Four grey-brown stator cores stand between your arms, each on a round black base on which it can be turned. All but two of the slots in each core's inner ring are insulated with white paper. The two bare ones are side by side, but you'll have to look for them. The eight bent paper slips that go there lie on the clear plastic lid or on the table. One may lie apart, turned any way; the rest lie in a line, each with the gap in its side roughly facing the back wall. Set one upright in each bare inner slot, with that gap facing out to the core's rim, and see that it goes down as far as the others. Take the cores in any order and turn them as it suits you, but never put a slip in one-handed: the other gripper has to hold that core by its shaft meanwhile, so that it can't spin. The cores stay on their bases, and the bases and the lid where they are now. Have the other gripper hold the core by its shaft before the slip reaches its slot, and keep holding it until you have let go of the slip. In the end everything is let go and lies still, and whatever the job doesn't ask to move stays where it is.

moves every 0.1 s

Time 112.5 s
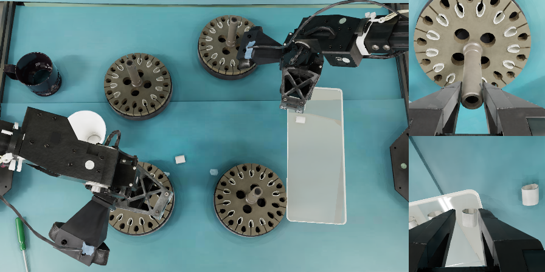C574 R556694331514599497530499595019 L475672276499600501411499545016

R508509498499501497500
R508508498499501497500
R507508498499501497500
R507508498499501497500
R507507498499501497500
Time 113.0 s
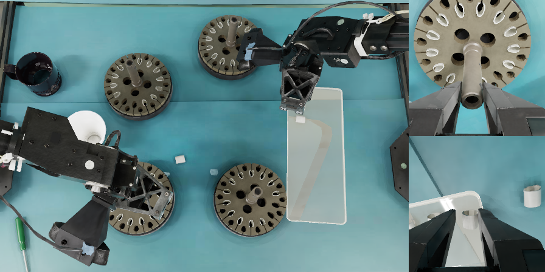C574 R556695331515599496530499595019 L475672276499600501411499545016

R506505499499501498481
R504503499499501499481
R502502499499501499493
R502501500500501500493
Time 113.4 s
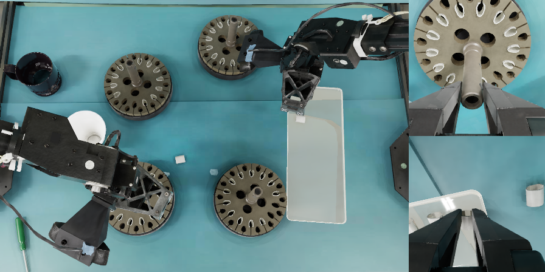C574 R557696331516599496530499595008 L475672276499600501411499545016

R502501501500501500493
R502501500
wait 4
R502501500
R502501500
R502501500
R499498499503499503493
R496495499507498507493
R489490495511495512493
R483487492513492515493
